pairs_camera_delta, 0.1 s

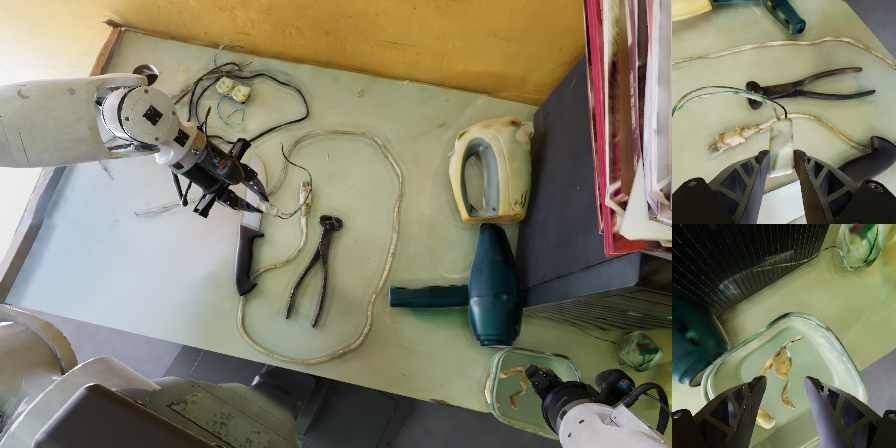R 341 263 682, 21 3 98, 71 68 -18, 34. L -140 -38 780, 55 48 68, -47 86 -23, 19. Camera 842, 0 -26 -97

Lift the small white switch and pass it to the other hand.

R: position x=+0 y=+0 z=+0 grip=+1 | L: position x=+17 y=-1 z=-1 rotation rx=+0.0 ry=+0.2 rz=+0.9 grip=-19
